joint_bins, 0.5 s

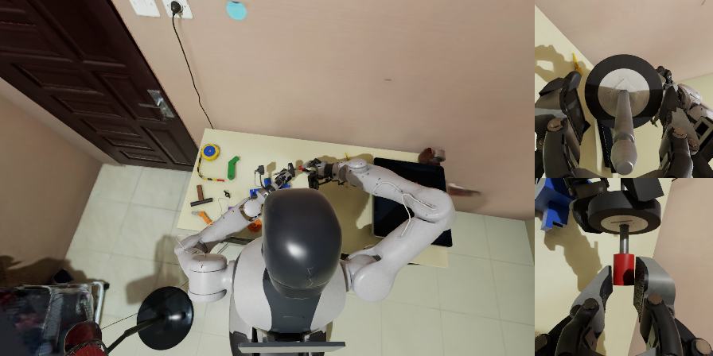R joints -140 44 118 -102 -57 -4 -27, 459 -109 168, 29 82 -50, 69 18 70, 20. L joints 63 -62 -34 -99 -17 -11 9, 446 -46 161, 69 -72 11, -22 -6 97, 70. Camera 26 56 1227, 34 1 -94, -1 -100 -1

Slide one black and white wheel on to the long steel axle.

128 128 128 128 128 128 128 0 125 119 130 134 131 130 129 61
